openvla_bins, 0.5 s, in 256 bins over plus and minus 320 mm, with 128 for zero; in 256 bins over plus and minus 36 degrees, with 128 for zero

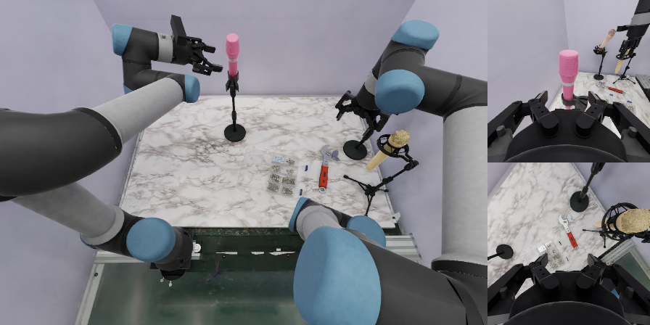R 350 -119 676, 0 48 87, 74 58 -32, 85. L -92 -354 715, 84 -8 54, 32 88 -36, 85. Camera 851, 0 -49 -87

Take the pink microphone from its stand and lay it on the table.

128 128 128 128 128 128 255 137 127 135 130 128 128 251
